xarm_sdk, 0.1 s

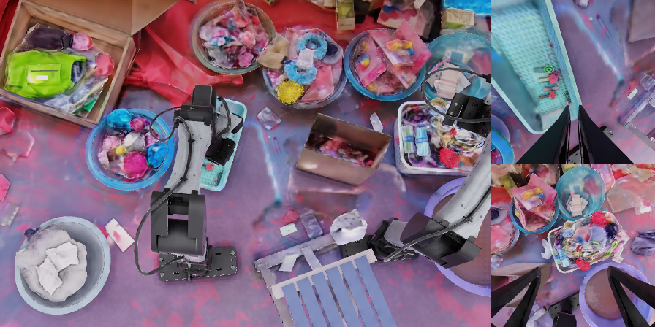R 233 -399 304, 42 -18 -89, -43 -90 -2, 98. L 257 156 105, -3 -24 -97, -57 -79 22, 14. Camera -104 140 1178, 30 -4 -95, -9 -100 1
right.set_servo_cartesian([233.2, -398.7, 304.5, -178.7, -27.1, -25.9])
right.set_gripper_position(850)
left.set_servo_cartesian([257.4, 155.8, 105.4, 167.4, -6.5, -34.5])
left.set_gripper_position(119)

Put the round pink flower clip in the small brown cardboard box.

right.set_servo_cartesian([233.4, -398.4, 304.7, -178.8, -27.2, -25.8])
left.set_servo_cartesian([251.6, 158.4, 82.5, 161.7, -1.5, -15.3])
left.set_gripper_position(130)
